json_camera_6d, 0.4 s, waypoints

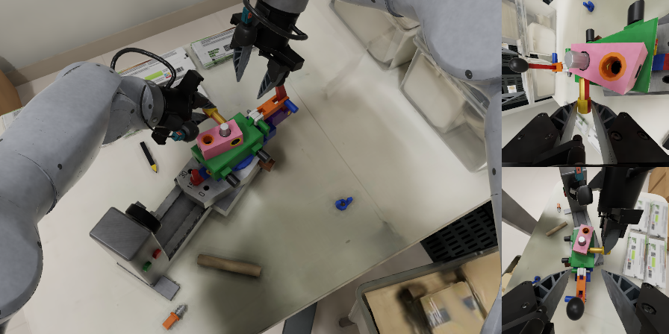R -1 -140 726, -31 68 67, -68 -65 34, 49. L -81 -108 792, 55 -8 83, -53 74 42, 21. Camera 809, 0 -46 -89
{"right": {"position": [-0.001, -0.140, 0.726], "rotation": [-0.668, 0.348, -0.658, -0.678, -0.650, 0.344], "gripper": 0.049}, "left": {"position": [-0.081, -0.108, 0.792], "rotation": [0.650, 0.668, -0.362, -0.528, 0.740, 0.416], "gripper": 0.021}}

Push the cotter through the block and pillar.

{"right": {"position": [-0.003, -0.142, 0.724], "rotation": [-0.668, 0.348, -0.658, -0.675, -0.655, 0.340], "gripper": 0.050}, "left": {"position": [-0.085, -0.107, 0.790], "rotation": [0.658, 0.662, -0.359, -0.521, 0.744, 0.418], "gripper": 0.000}}
